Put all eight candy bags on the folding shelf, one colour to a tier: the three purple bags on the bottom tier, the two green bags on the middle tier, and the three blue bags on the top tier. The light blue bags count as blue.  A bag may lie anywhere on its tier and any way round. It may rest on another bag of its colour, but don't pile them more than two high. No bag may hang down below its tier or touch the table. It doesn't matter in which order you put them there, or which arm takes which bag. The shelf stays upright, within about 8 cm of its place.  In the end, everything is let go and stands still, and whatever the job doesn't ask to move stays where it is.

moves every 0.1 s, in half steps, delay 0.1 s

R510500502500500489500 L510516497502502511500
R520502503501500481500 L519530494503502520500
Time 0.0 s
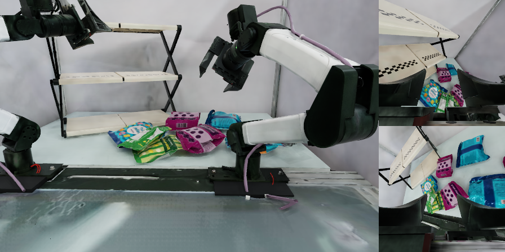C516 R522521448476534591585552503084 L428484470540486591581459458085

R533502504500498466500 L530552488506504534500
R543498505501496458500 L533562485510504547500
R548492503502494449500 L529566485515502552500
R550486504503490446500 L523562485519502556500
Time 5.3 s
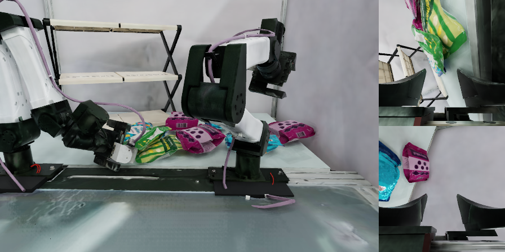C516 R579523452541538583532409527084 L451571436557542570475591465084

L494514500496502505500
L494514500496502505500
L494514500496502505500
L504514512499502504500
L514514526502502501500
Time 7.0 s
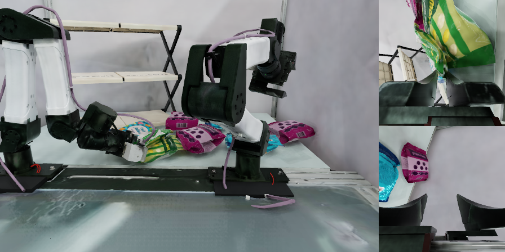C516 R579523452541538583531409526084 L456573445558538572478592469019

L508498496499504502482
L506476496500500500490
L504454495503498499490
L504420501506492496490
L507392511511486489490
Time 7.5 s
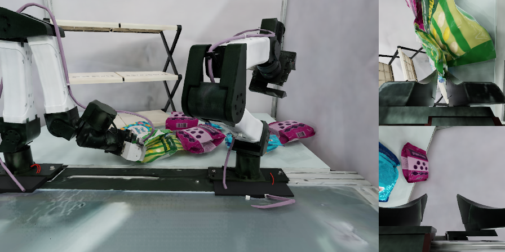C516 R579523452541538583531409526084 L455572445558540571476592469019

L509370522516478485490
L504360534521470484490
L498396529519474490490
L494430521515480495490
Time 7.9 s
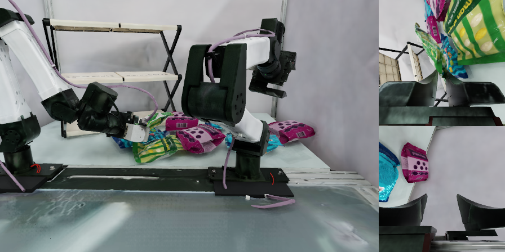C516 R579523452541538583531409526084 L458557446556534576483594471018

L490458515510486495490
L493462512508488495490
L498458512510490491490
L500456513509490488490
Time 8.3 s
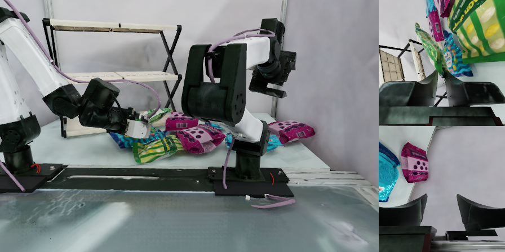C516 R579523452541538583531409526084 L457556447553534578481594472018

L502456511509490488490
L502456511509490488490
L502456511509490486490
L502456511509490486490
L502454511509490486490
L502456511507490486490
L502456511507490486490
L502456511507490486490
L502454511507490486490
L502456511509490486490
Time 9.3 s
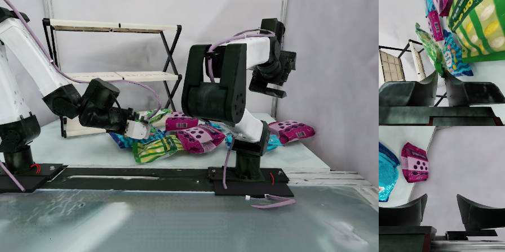C516 R579523452541538583531409526084 L456556447553534578480594473018

L503458510507490486490
L505460508507492488490
L506462507507492488490
L508462507505494487490
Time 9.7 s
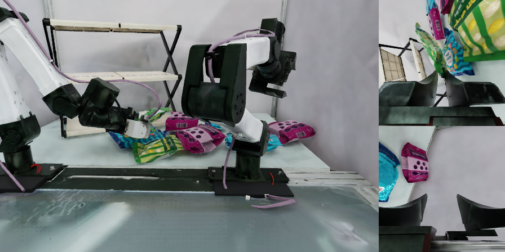C516 R579523452541538583531409526084 L456555448552533579481594473018

L508462507505494487490
L508462507505494487490
L508462507505494487490
L508462507505494487490
L508462507505494487490
L506428524509486486490
L501400539512476485490
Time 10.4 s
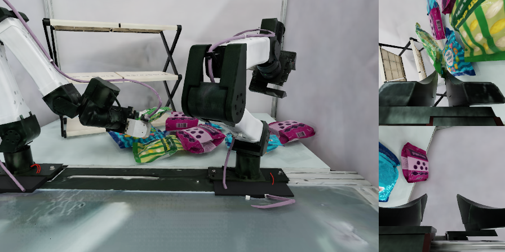C516 R579523452541538583531409526084 L456554448551532580482595474018

L491372559515466489490
L481368568515460493490
L469378578514456503490
L462388584512454509490
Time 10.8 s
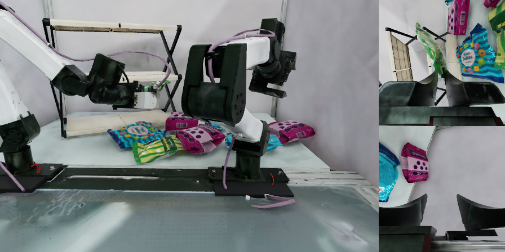C516 R579523452541538583531409526084 L457534457541521589497598478018

L452404595506454513490
L448416604503454514490
L445444614496454518490
L443464619489454517490
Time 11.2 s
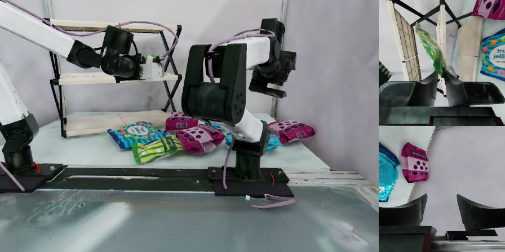C516 R579523452541538583531409526084 L450515473517516597505598483018

L441488623483456517490
L440502625481458512490
L444522622478460507490
L449534620476464502490
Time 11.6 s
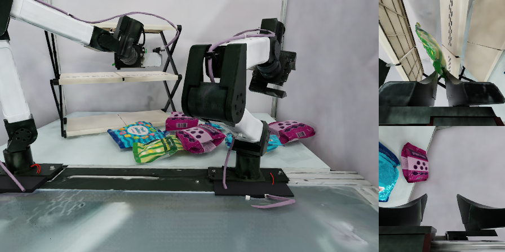C516 R579523452541538583531409526084 L440508494489520597504598480018

L460546607477470500490
L467550594480474497490
L477558573482482497490
L486560559484488496490
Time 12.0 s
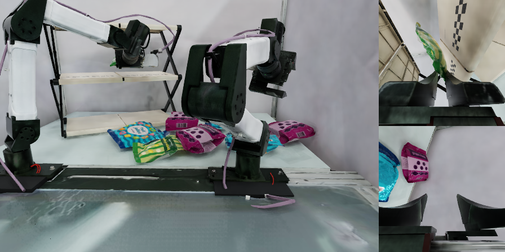C516 R579523452541538583531409526084 L431512512470528591508596473018

L493554540488494498490
L500544530491498496490
L504530518495500496490
L508518512498502495490
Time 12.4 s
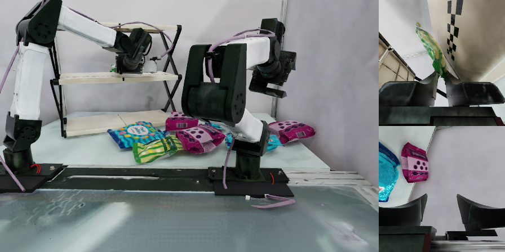C516 R579523452541538583531409526084 L428518518465533588508594468017

L510514508
L511514506
L511516506498502495514
L511516506498502495505
L511516506497502497514
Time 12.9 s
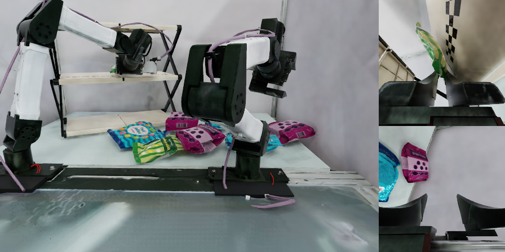C516 R579523452541538583531409526084 L428518519465533588509594468022

L511518506497502497506
L511520506497502497518
L511520506497502497512
L509522505496502499509
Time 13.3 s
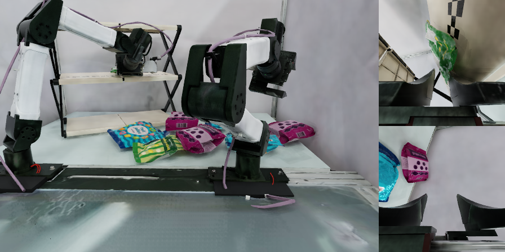C516 R579523452541538583531409526084 L428518519465533588509594468038

L509522505
L509522505
L509522505
L509520505
L509520505
L509520504
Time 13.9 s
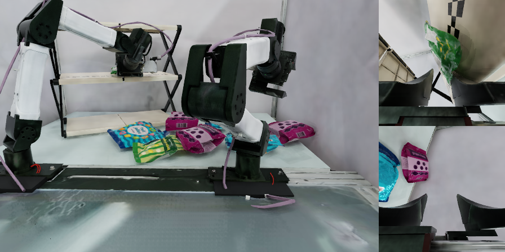C516 R579523452541538583531409526084 L428518519465533588509594468043

L509520504
L509520504
L507520503
L507520503
L507520503
L507520503
L507520503
L507520503
L507520503
L507520503
L506518502494502498500
L504518500494502500500
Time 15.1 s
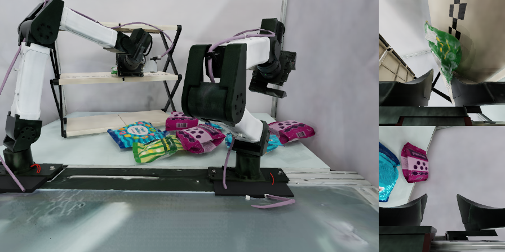C516 R579523452541538583531409526084 L429518519464532588510595470043

L504518500494504500500
L503518497493504502500
L503518497493504502500
L513512471495504502509
L524506447497504503509
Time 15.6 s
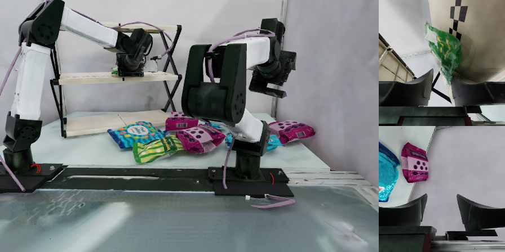C516 R579523452541538583531409526084 L429518520464532588511595470043

L533508418497504503516
L537512396492504504510
L533514389492504505507
L528526391486514508510
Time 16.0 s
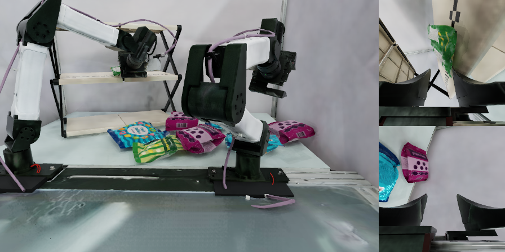C516 R579523452541538583531409526084 L434516512466530589513596473058

L521534393484524509510
L508534409484524509508
L511536419485534507510
L513522426491538501509
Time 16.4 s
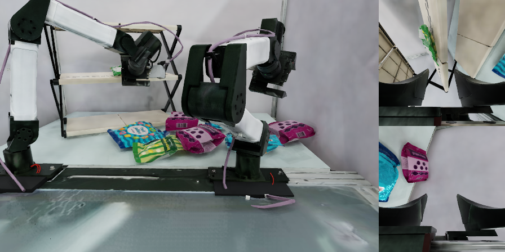C516 R579523452541538583531409526084 L440523498475536590506593465069

L514522422492546499514
L524520426494552498509
L535524430495556496506
L536530432496558499500
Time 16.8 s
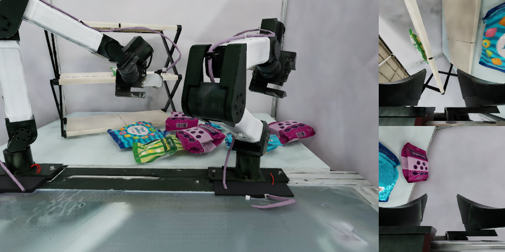C516 R579523452541538583531409526084 L442530486494543590498590457084

L536534432496558499500
L537534430496558499500
L537534430498560499500
L537534430498560499500
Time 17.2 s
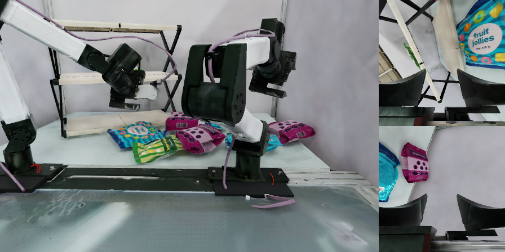C516 R579523452541538583531409526084 L445540476517548586486588454084

L537536429498560499500
L537536429499560497500
L536536426499560497500
L534538425499562497500
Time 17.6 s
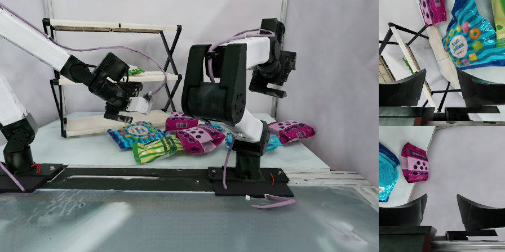C516 R579523452541538583531409526084 L449549465538553576474585454084

L533536423499562497500
L534536421501562498500
L532536420501564498500
L533536418501564498500
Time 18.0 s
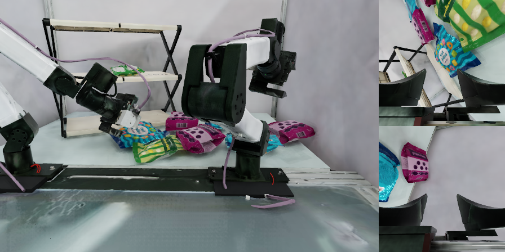C516 R579523452541538583531409526084 L451558454556557560461582458084

L530536419501564498500
L530534419501562498500
L526520437503550497500
L525516445504546495500
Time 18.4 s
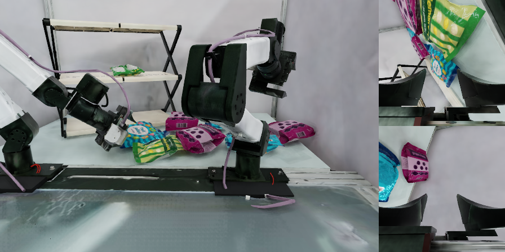C516 R579523452541538583531409526084 L453566443568561541450579466084

L523512451505542493500
L520516452504540495500
L517512461506532496500
L518512468506528496500
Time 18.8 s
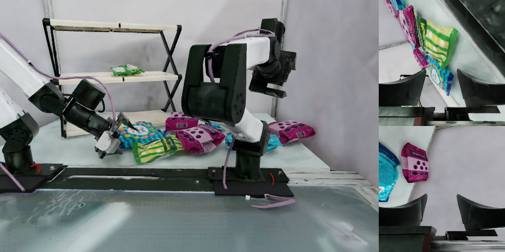C516 R579523452541538583531409526084 L455570438573562529445579472084

L518510475506524496500
L517512478506522496500
L513510481506520496500
L510514480505520498500
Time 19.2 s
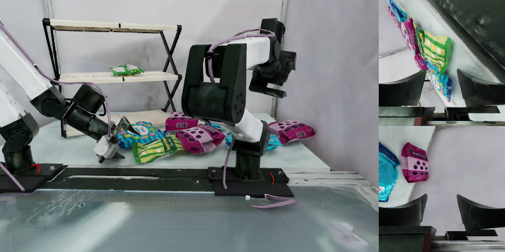C516 R579523452541538583531409526084 L457572435576561523443579477084

L505518476504520500500
L500524477501520503500
L494526476500518504500
L489526479500514506500
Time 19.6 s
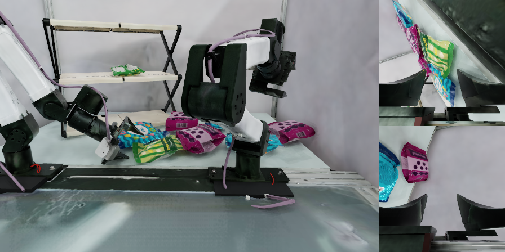C516 R579523452541538583531409526084 L460572435579558520445582482084

L484528479499512508500
L481528482498510510500
L481528482498508510500
L479528482498508510500
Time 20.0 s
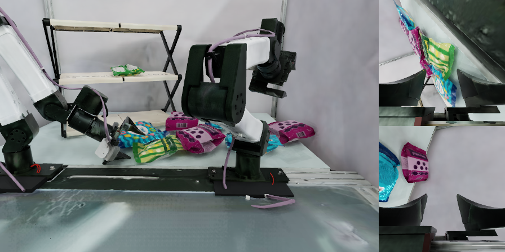C516 R579523452541538583531409526084 L461572434580557519446582483084

L479528482498508510500
L479528482498508510500
L478528483498508510500
L478528483498508510500
L478528483498508510500
L478528483498508510500
L479528482498508510500
L480528484496506511500
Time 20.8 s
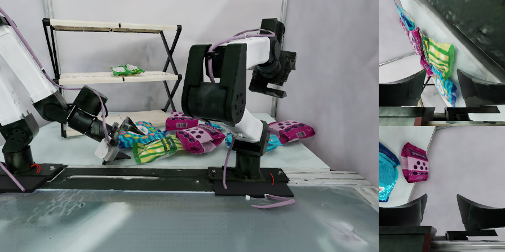C516 R579523452541538583531409526084 L461572434581556518446583485084

L481528487496504511500
L481528487494504511500
L481528487494504511500
L493526491495504507500
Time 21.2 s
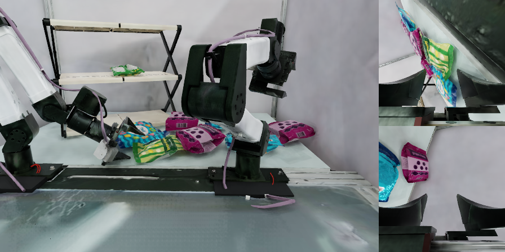C516 R579523452541538583531409526084 L461572434581556518446583486084

L501524496496504500500
L511524500497502497500
L518518503497502490500
L518518503497500490500
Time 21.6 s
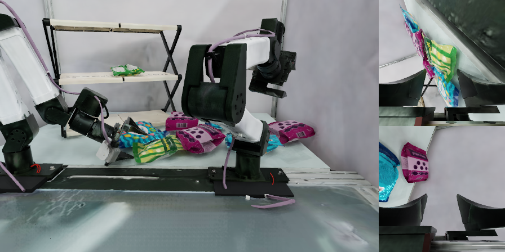C516 R579523452541538583531409526084 L464572434584552517449585488083

L500500500500500500500
hold
L490500498
L490504498498498506500
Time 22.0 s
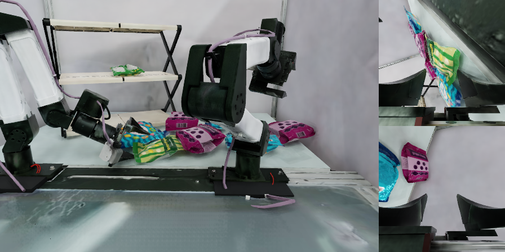C516 R579523452541538583531409526084 L465572434585550517451587490083

L494504500
L496504500
L496504500
L496504500
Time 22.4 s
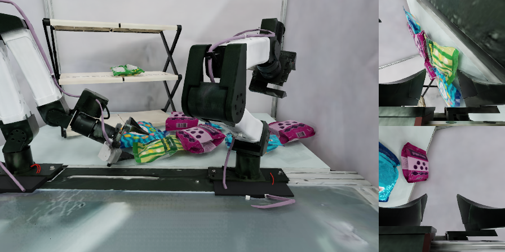C516 R579523452541538583531409526084 L465572434585550517451586489084

L496504500
L496504500
L496504500
L496504500
L496504500
L496504500
L496504500
L496504500
L496504500
L496504500
L495504502
L497504503
L497502501
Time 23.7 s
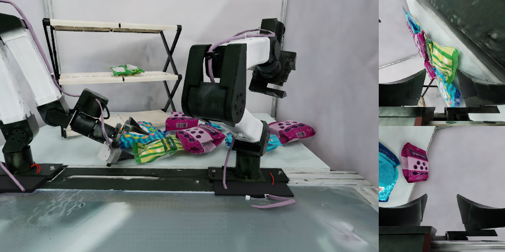C516 R579523452541538583531409526084 L465572434585551517451586489084

hold
hold
hold
hold
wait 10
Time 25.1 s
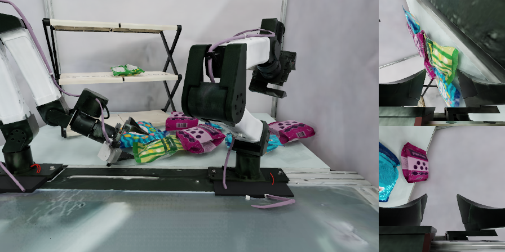C516 R579523452541538583531409526084 L465572434584551517450586489084

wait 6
L509508504497502501500
L519512505496502500500
L528514506495502496500
L530512507497502490500
L523516502496502488500
L519518501496504488500
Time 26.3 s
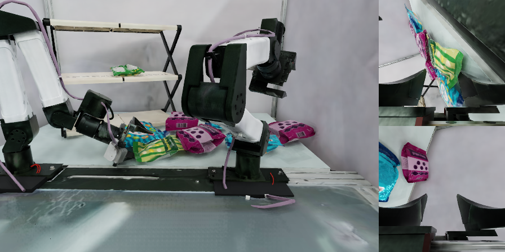C516 R579523452541538583531409526084 L469572436586547518454588489083

L513518499495504490500
L510520495496504492500
L503520493495504496460
L497522490494506500460
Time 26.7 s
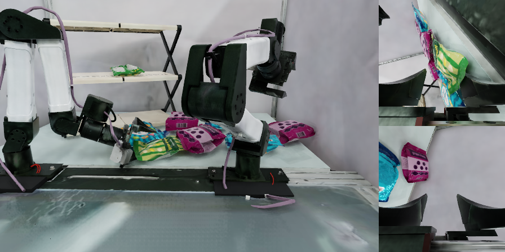C516 R579523452541538583531409526084 L472572437590540519461592490078

L497516490495506502460
L507490494498506493460
L508488495498506493460
L508488495498506493472
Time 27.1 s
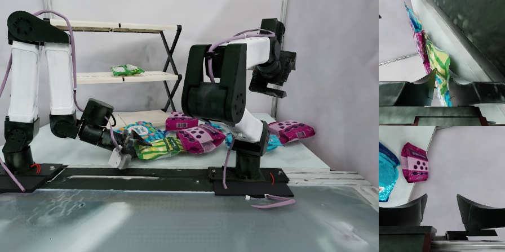C516 R579523452541538583531409526084 L470576436588544519458590488028

L507490494498506493476
L507490494498506493476
L507490494498506493476
L497488490499506497490
L489486485498506499490
L481484482497506503490
L475484480498506506490
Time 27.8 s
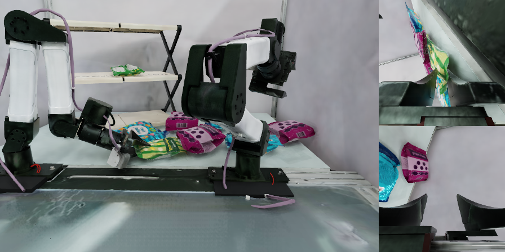C516 R579523452541538583531409526084 L469575436588544518458590488025

L477486481497504507490
L477488481497504507490
L477488481499504508490
L475488482499504508490
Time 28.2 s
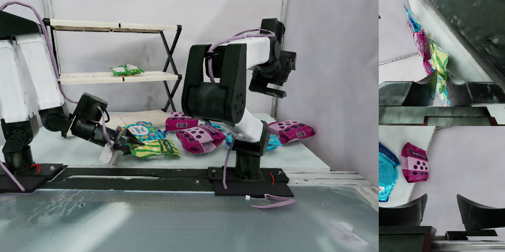C516 R579523452541538583531409526084 L465574434586548517454588486022

L475488482499504508490
L474488484501502509490
L475488482502502507490
L476488485502502507490
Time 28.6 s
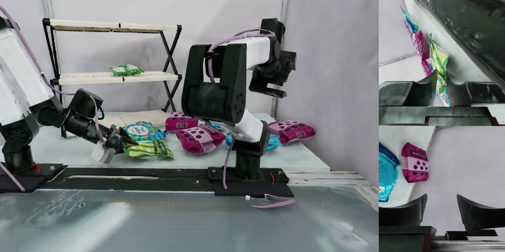C516 R579523452541538583531409526084 L460572431583553515449585485022

L482466491504498501490
L493444497506494496490
L507412505509488486490
L522380515515480478490
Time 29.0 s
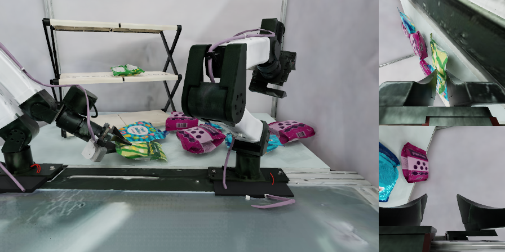C516 R579523452541538583531409526084 L455571428581557515445582483021

L533348532518472468490
L534362534518476468490
L529356543520472465490
L522388534516478470490
